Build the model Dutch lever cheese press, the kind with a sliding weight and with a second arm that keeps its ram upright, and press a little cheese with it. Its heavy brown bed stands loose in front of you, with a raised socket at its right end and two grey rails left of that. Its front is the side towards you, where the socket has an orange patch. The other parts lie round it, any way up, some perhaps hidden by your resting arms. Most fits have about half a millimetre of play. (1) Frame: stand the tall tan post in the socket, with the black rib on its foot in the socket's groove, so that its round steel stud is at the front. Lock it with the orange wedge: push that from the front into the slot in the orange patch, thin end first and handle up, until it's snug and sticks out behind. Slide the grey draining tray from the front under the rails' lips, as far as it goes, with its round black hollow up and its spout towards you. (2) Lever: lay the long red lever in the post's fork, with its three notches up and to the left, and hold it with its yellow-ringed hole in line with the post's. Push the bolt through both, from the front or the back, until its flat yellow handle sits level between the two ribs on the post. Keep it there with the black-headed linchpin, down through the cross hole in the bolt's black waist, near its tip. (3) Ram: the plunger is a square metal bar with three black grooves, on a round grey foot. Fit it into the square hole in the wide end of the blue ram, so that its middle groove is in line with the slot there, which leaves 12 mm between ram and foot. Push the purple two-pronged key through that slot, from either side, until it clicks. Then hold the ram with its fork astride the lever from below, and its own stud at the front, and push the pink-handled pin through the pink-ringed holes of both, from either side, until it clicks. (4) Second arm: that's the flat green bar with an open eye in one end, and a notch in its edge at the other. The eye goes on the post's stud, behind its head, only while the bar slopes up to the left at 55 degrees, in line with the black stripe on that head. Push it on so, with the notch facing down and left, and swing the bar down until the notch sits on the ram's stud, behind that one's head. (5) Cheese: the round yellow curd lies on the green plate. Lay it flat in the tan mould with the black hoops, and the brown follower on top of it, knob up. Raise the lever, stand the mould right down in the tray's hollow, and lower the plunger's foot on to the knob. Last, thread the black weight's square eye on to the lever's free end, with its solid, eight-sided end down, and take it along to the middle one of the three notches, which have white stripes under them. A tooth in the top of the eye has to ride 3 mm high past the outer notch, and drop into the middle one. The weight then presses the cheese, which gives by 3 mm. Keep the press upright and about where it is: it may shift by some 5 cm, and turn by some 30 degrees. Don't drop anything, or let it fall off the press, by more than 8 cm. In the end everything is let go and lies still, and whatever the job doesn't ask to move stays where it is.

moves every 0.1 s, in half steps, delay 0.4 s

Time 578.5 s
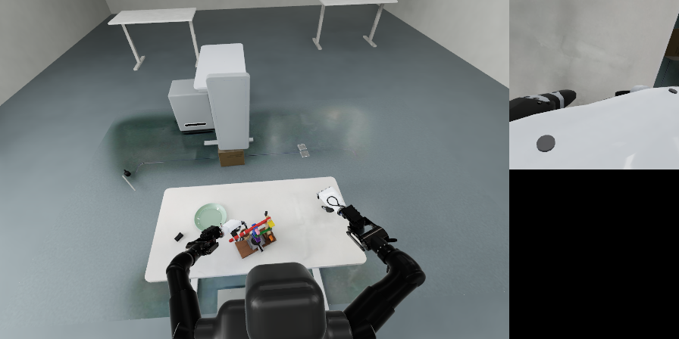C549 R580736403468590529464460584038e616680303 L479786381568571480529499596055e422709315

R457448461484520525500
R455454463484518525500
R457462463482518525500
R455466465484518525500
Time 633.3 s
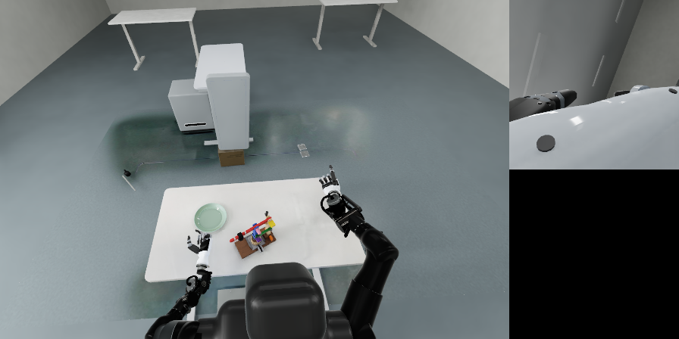C549 R585699428512454588532585541036e594666316 L405760372426464557548533582044e408739266

hold
hold
hold
hold
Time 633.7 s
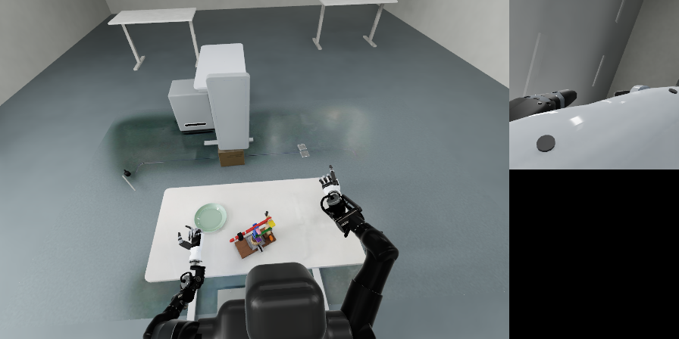C549 R585699428512454588532585541036e594666316 L399755373425460552543529585044e406737267

hold
hold
hold
hold
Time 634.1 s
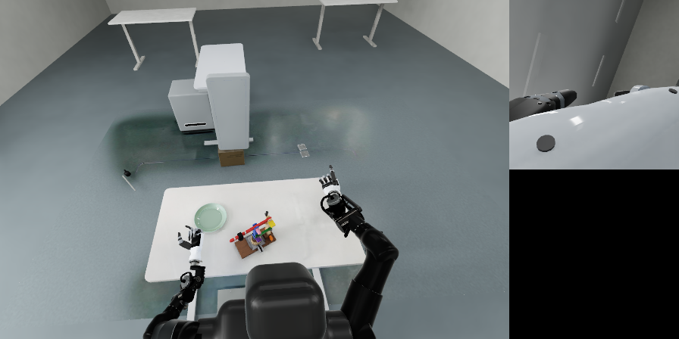C549 R585699428512454588532585541036e594666316 L399755373425460552543529585044e406737267

hold
hold
hold
hold
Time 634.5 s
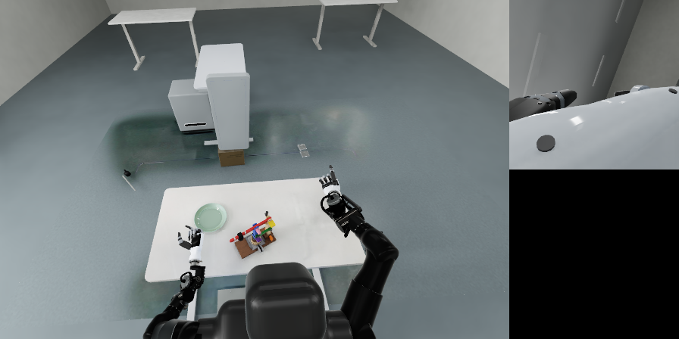C549 R585699428512454588532585541036e594666316 L399755373425460552543529585044e406737267

done
